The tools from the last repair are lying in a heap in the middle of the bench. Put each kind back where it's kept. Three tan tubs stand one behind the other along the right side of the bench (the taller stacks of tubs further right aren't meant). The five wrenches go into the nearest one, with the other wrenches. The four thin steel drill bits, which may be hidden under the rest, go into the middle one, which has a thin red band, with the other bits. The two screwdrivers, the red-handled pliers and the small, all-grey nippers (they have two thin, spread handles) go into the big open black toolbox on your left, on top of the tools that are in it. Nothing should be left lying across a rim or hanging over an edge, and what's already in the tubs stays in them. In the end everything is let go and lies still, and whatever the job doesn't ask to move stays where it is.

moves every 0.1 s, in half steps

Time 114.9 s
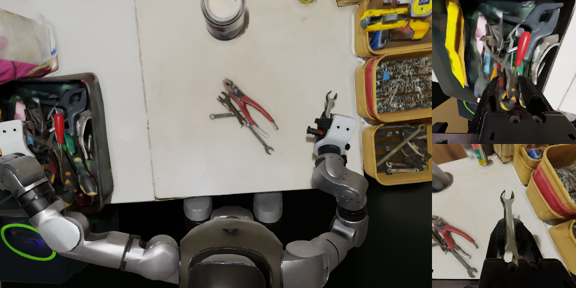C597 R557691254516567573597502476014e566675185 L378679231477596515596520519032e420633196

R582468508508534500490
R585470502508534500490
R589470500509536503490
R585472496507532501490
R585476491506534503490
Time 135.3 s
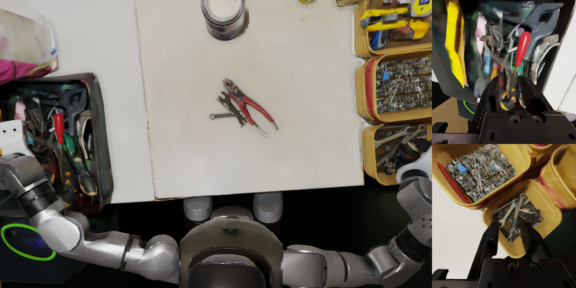C597 R601686234530582549588496453032e578654175 L378679231477596515596520519032e420633196

R438496543506470497500
R435500540507470499500
R430500540507468499500e500498508
R430500540508470500500e502498510
R428506536507472501500
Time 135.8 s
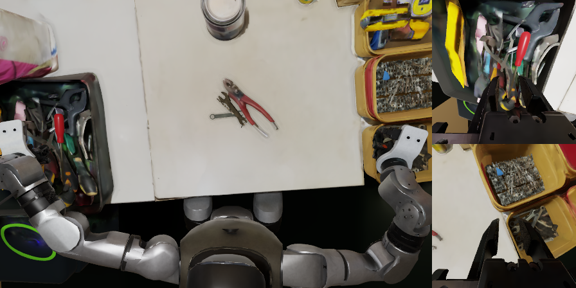C597 R587686243519579558597495474032e578654177 L378679231477596515596520519032e420633196

R421510535506472506500
R416512535506470506500
R442510522503480506500
R442520516501482507500
R437522516501482507500
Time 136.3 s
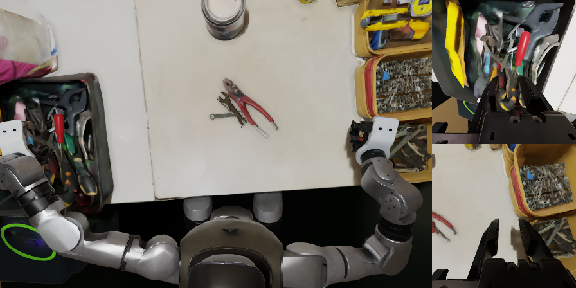C597 R573688249506578562600499492032e577656181 L378679231477596515596520519032e420633196

R420528522501476507500
R444520515500484506500
R442522513499484504500
R435526512497482506500
R418530515499478507500e479540533
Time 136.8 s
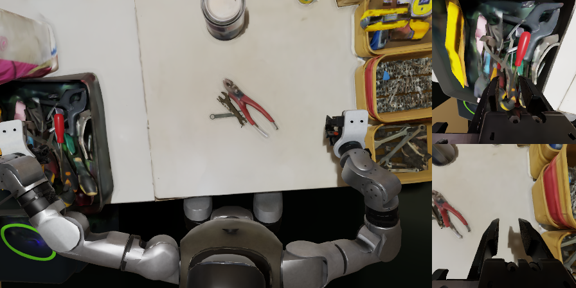C597 R559693252494578562600503506032e575660185 L378679231477596515596520519032e420633196

R442524508499484504500e480534523
R441520506499484501500
R435520506499482501500
R415524509499476504500
R439520505499482501500
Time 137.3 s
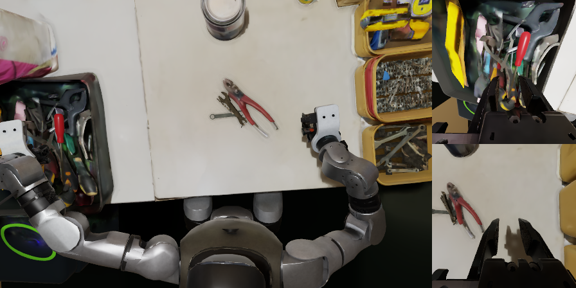C597 R545698254484579560598506519032e571667191 L378679231477596515596520519032e420633196

R438516503499482501500
R426516504499480501500
R410520504500476503500
R435516501500482500500
R435512498500482500500
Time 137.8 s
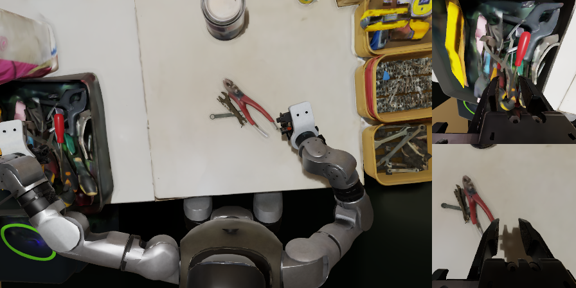C597 R532702254477579556595506531032e566671196 L378679231477596515596520519032e420633196

R425508499503480500500
R407510498503474500500
R433508496503480500500
R433506494501480499500
R426506492503478497500
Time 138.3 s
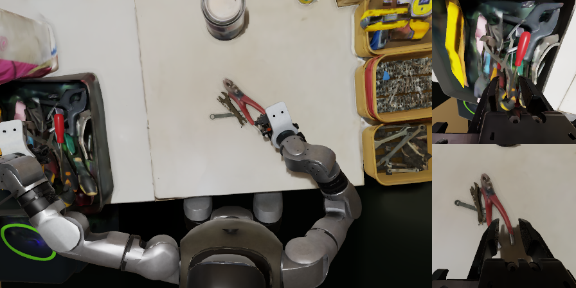C597 R518704254470579554590505544032e560673201 L378679231477596515596520519032e420633196

R414504491504476499500
R433504494503480497500
R446506495503484497500
R452508498504486499500
R453508496504488499500
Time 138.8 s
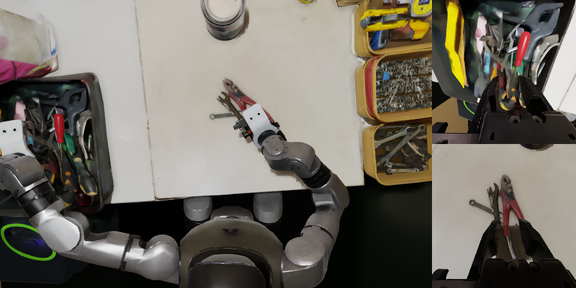C597 R508707252466579551585502553032e555675205 L378679231477596515596520519032e420633196

R458502500504490501500
R462498502504490501500
R467498502504490501500
R469498500504492501500
R470496499503492503500
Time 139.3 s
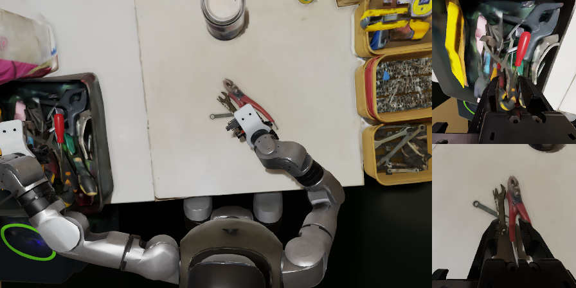C597 R503709252465579550582500557032e552676206 L378679231477596515596520519032e420633196

R469496500503492503500
R469494500503492503500
R470494499503494503500
R476492499503494503500
R480490500503496503500
